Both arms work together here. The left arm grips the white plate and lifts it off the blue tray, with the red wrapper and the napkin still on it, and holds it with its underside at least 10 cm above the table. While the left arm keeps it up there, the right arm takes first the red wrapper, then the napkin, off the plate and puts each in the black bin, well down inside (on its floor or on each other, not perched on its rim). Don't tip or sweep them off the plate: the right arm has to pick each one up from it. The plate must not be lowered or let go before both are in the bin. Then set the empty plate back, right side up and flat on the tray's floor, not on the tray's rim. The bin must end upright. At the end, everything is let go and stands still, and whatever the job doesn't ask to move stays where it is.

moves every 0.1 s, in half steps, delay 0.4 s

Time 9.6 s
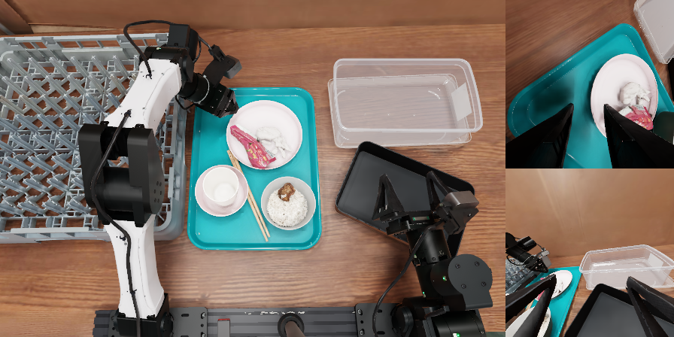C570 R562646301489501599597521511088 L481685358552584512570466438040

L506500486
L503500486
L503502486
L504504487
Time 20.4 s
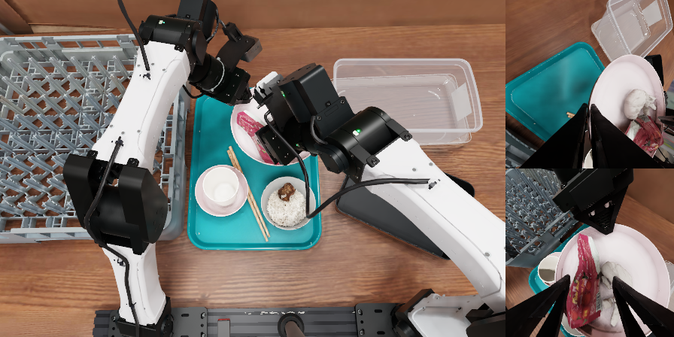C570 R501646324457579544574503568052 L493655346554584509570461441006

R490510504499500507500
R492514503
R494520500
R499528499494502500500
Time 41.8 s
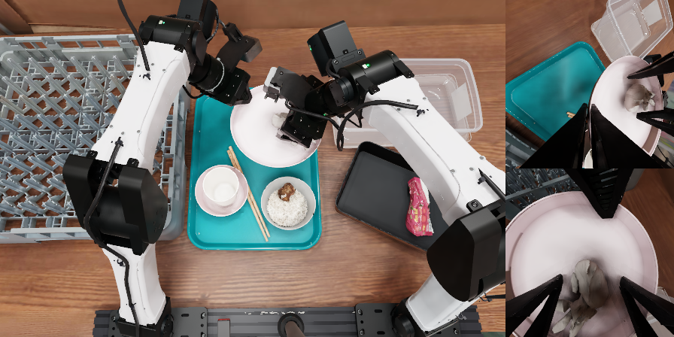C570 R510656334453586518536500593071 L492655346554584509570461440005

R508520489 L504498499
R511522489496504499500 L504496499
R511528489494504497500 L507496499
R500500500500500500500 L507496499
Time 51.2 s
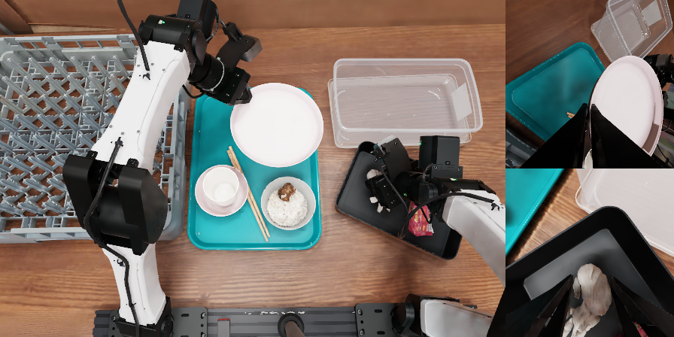C570 R564690313476588541587500549044 L493655346554584509570461440005

R507514499496506496512
R507512499497506497500
R507512499497504497500
R507512499497504497500
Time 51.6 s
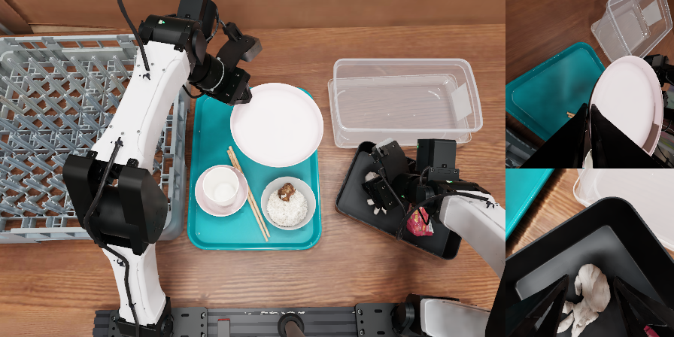C570 R564693313477588541587501549061 L493655346554584509570461440005

R506486497497504497500
R506460497497504497500
R506414506
R506372528510504496500
R500356523516504496500
R493358510513504496500
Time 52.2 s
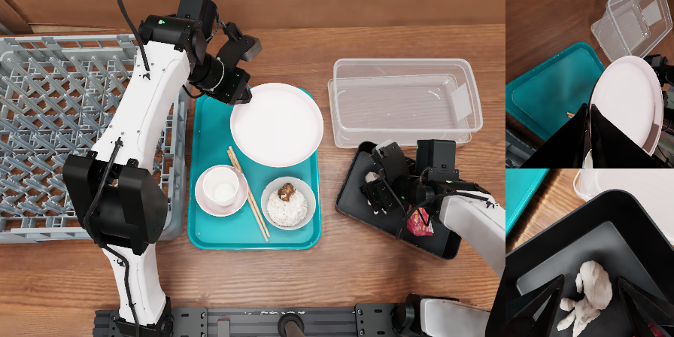C570 R564693310477590537588503548067 L493655346554584509570461440005

R486366492510504496500
R479370484510504496500
R487412496510504496500
R496450510510506496500
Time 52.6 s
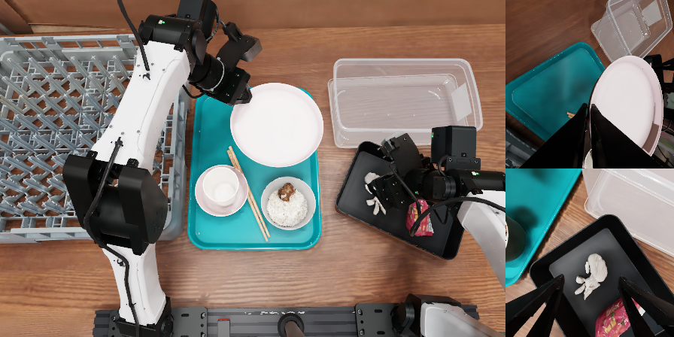C570 R564676308477590536588504548067 L493655346554584509570461440005

R501482513504506496500
R501490510503504497500
R503490511
R503490511
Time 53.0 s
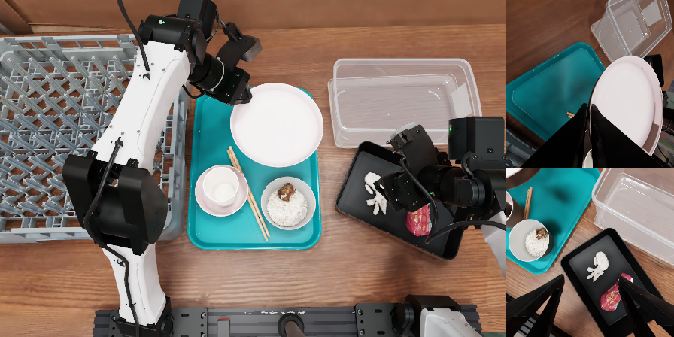C570 R561658304477589539588502548067 L493655346554584509570461440005

R503490511
R503490511
R503490511
R503490511
R501492510
R500496506
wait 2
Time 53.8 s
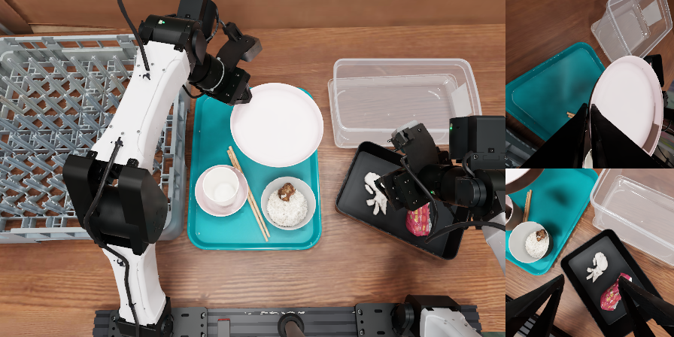C570 R561658305478589539588501547067 L493655346554584509570461440005

hold
hold
hold
hold
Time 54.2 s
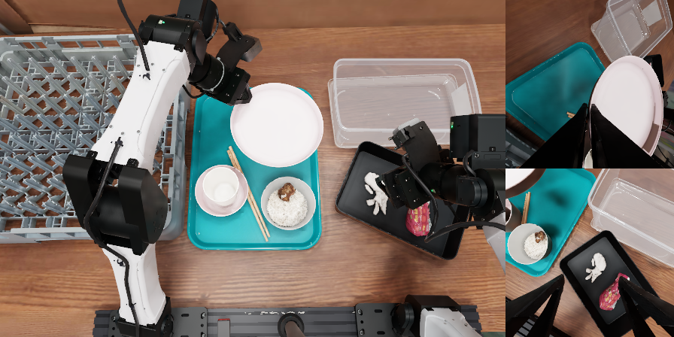C570 R561657305479589540589500546067 L493655346554584509570461440005

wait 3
L494516511500500497496
L487532524
L483556537500500492496
L476572547501500490496
L477560534500502492496
L482570518496504493496
L489578517497504492496
L492570511497504492496
L489582500494504494495
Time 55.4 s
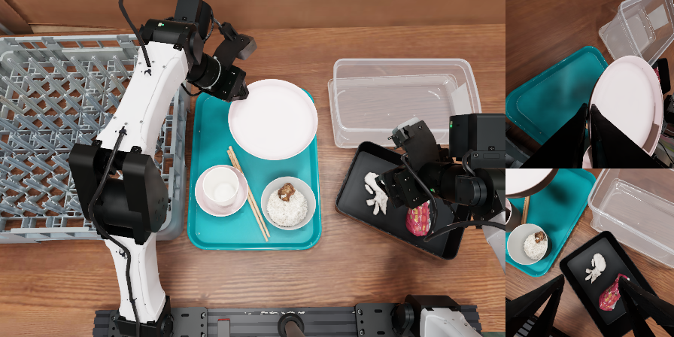C570 R561657305479589540589500546067 L490662353556582511570460441005

L490588499496504496496
L493574493496502496496
L493582490492502497496
L493588490494502497496
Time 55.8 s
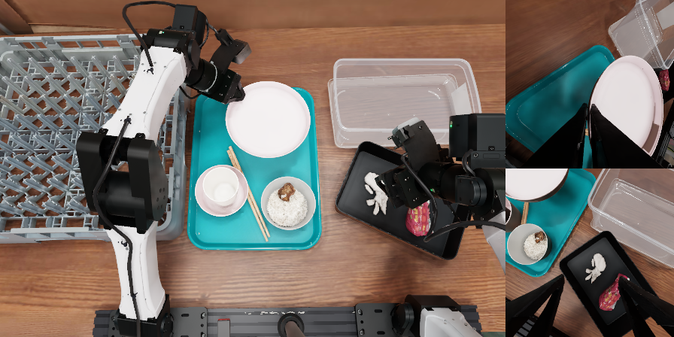C570 R561657305479589540589500546067 L488671357558581512569459440005

L493574493494502497496
L492570483492502497496
L493562487494502497496
L493554490
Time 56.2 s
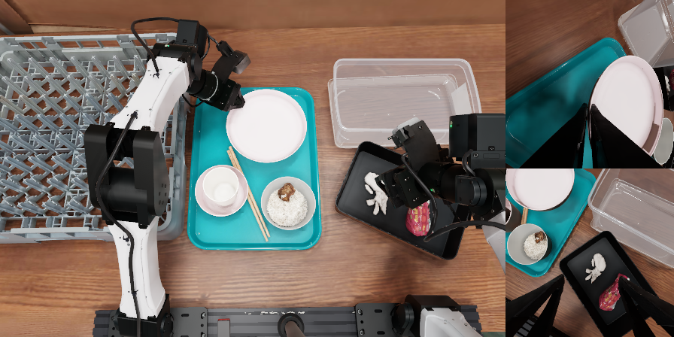C570 R561657305479589540589500546067 L488681358559580512568459440005

L494554486494502497496
L493550484494502497496
L493548484
L492544486
